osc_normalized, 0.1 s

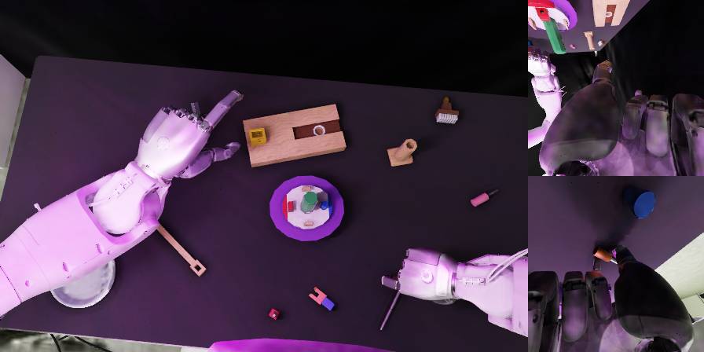R 296 -228 13, 5 -2 -100, -38 -92 0, 29, tips -47 -76 199, -44 -116 199, -24 -78 97, -4 -79 90, 16 -86 80. L 518 138 226, 61 -54 -58, 69 -1 73, 80, tips -55 57 197, -55 151 197, -24 82 99, -5 83 92, 16 87 82. Camera 238 50 953, 26 3 -97, 11 -99 0

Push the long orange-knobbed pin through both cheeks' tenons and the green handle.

[0.001, 0.002, -0.013, 0.000, 0.000, 0.000, 0.67, 0.010, -0.018, -0.007, 0.008, 0.025, -0.008, 0.000, 0.000, 0.000, 0.000, 0.000, 0.000, 0.000, 0.000, 0.000, 0.000, 0.000, 0.000, 0.000, 0.000, 0.000, -0.66, 0.000, 0.000, 0.000, 0.000, 0.000, 0.000, 0.000, 0.000, 0.000, 0.000, 0.000, 0.000, 0.000, 0.000, 0.000]
